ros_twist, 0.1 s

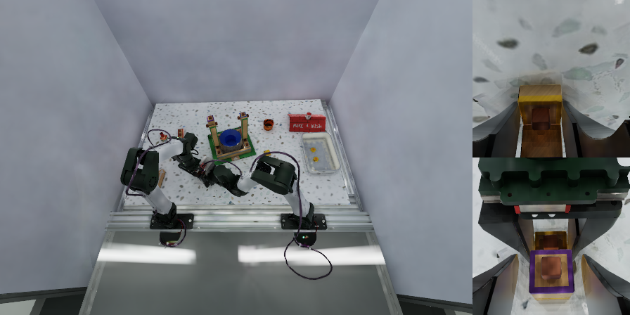R 226 172 46, 50 83 -25, 86 -52 2, 51. L 243 198 17, -1 -2 -100, 87 -50 0, 31. Camera -208 -47 932, 51 5 -86, 1 -100 -5

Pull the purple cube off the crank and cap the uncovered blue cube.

right_twist: {linear: {x: 0.000, y: 0.000, z: 0.000}, angular: {x: 0.00, y: 0.00, z: 0.00}}
right_gripper: {position: 0.052}
left_twist: {linear: {x: 0.000, y: -0.006, z: -0.001}, angular: {x: 0.00, y: 0.00, z: 0.00}}
left_gripper: {position: 0.000}
